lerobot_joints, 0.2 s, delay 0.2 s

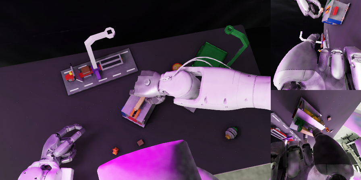R joints 107 -39 -34 103 -99 3 -1, 417 -47 141, 5 4 -100, -72 -69 -6, 14, tips -45 -83 197, -44 -103 196, -28 -77 98, -6 -78 91, 12 -85 82. L joints -8 -84 62 125 -11 -24 -1, 350 184 149, 36 -92 -16, 44 32 -84, 27, tips -47 79 196, -46 114 195, -26 79 99, -6 81 93, 13 87 83. Camera 172 34 1059, 29 -6 -96, -21 -98 0
{"right_j1.pos": 106.7, "right_j2.pos": -39.1, "right_j3.pos": -34.4, "right_j4.pos": 102.8, "right_j5.pos": -99.2, "right_j6.pos": 2.9, "right_j7.pos": -0.9, "right_grip.pos": 14, "right_thumb_x.pos": -45.4, "right_thumb_y.pos": -82.7, "right_thumb_z.pos": 197.1, "right_index_x.pos": -43.9, "right_index_y.pos": -103.1, "right_index_z.pos": 196.1, "right_middle_x.pos": -28.0, "right_middle_y.pos": -77.2, "right_middle_z.pos": 98.1, "right_ring_x.pos": -6.4, "right_ring_y.pos": -77.7, "right_ring_z.pos": 91.5, "right_little_x.pos": 12.3, "right_little_y.pos": -84.8, "right_little_z.pos": 81.8, "left_j1.pos": -8.5, "left_j2.pos": -83.8, "left_j3.pos": 62.0, "left_j4.pos": 125.0, "left_j5.pos": -11.3, "left_j6.pos": -24.0, "left_j7.pos": -0.6, "left_grip.pos": 28, "left_thumb_x.pos": -46.6, "left_thumb_y.pos": 78.8, "left_thumb_z.pos": 195.7, "left_index_x.pos": -45.8, "left_index_y.pos": 113.5, "left_index_z.pos": 195.3, "left_middle_x.pos": -26.2, "left_middle_y.pos": 79.1, "left_middle_z.pos": 99.1, "left_ring_x.pos": -6.0, "left_ring_y.pos": 81.3, "left_ring_z.pos": 93.4, "left_little_x.pos": 12.8, "left_little_y.pos": 86.6, "left_little_z.pos": 83.1}

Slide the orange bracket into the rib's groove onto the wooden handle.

{"right_j1.pos": 106.7, "right_j2.pos": -39.1, "right_j3.pos": -34.4, "right_j4.pos": 102.8, "right_j5.pos": -99.2, "right_j6.pos": 2.9, "right_j7.pos": -0.9, "right_grip.pos": 0, "right_thumb_x.pos": -45.4, "right_thumb_y.pos": -82.7, "right_thumb_z.pos": 197.1, "right_index_x.pos": -44.2, "right_index_y.pos": -103.8, "right_index_z.pos": 196.4, "right_middle_x.pos": -28.0, "right_middle_y.pos": -77.2, "right_middle_z.pos": 98.1, "right_ring_x.pos": -6.4, "right_ring_y.pos": -77.7, "right_ring_z.pos": 91.5, "right_little_x.pos": 12.3, "right_little_y.pos": -84.8, "right_little_z.pos": 81.8, "left_j1.pos": -14.9, "left_j2.pos": -100.2, "left_j3.pos": 55.0, "left_j4.pos": 126.9, "left_j5.pos": 31.9, "left_j6.pos": -9.2, "left_j7.pos": 2.1, "left_grip.pos": 35, "left_thumb_x.pos": -47.1, "left_thumb_y.pos": 77.8, "left_thumb_z.pos": 196.0, "left_index_x.pos": -46.6, "left_index_y.pos": 115.7, "left_index_z.pos": 196.0, "left_middle_x.pos": -26.2, "left_middle_y.pos": 79.1, "left_middle_z.pos": 99.1, "left_ring_x.pos": -6.0, "left_ring_y.pos": 81.3, "left_ring_z.pos": 93.4, "left_little_x.pos": 12.8, "left_little_y.pos": 86.6, "left_little_z.pos": 83.1}
